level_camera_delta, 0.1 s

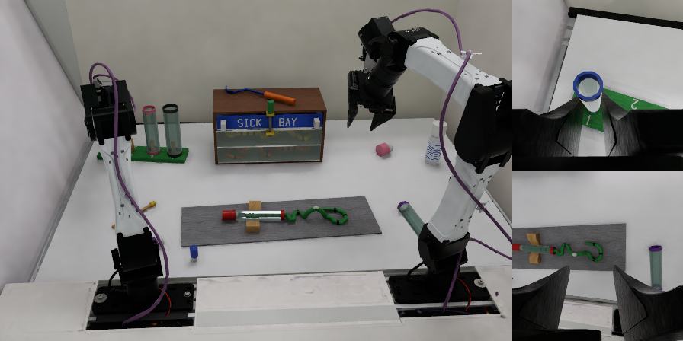R 244 575 1080, -18 83 53, 98 19 5, 53. L -426 744 1337, -23 37 90, 97 2 24, 19. Camera 822, 0 55 84, 100 0 0

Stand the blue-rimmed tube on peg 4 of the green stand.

R502503499499499499501 L500498501500500500481
